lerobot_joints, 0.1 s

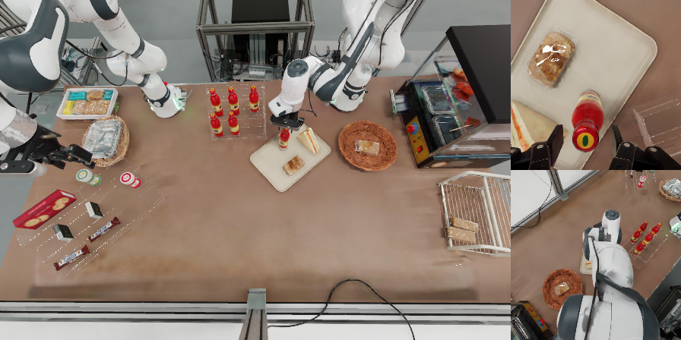R joints -31 -6 -23 -142 -4 138 -33, 283 -377 187, 2 -2 -100, -31 -95 1, 55. Camera 843 -492 1067, -37 -3 -93, 0 100 -3
{"j1.pos": -30.6, "j2.pos": -6.1, "j3.pos": -22.8, "j4.pos": -141.7, "j5.pos": -3.6, "j6.pos": 137.8, "j7.pos": -33.5, "grip.pos": 63}

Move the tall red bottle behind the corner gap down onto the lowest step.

{"j1.pos": -30.6, "j2.pos": -7.0, "j3.pos": -22.7, "j4.pos": -141.0, "j5.pos": -3.8, "j6.pos": 135.7, "j7.pos": -33.7, "grip.pos": 64}
